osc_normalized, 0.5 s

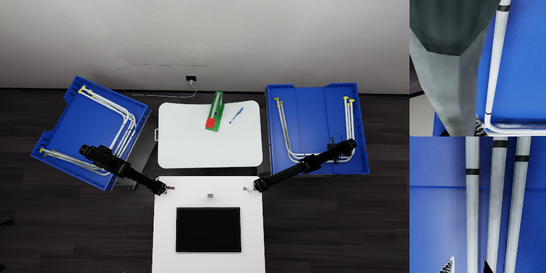R 203 -803 48, 0 -8 -100, -100 -1 0, 24. L 263 654 100, 32 -11 -94, 43 90 5, 13. Camera 6 3 1712, 20 1 -98, -3 -100 -2

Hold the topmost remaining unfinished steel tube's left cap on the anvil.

[0.010, -0.050, -0.279, -0.027, 0.002, -0.014, 0.43, 0.013, 0.026, -0.455, -0.055, -0.173, -0.004, 1.00]
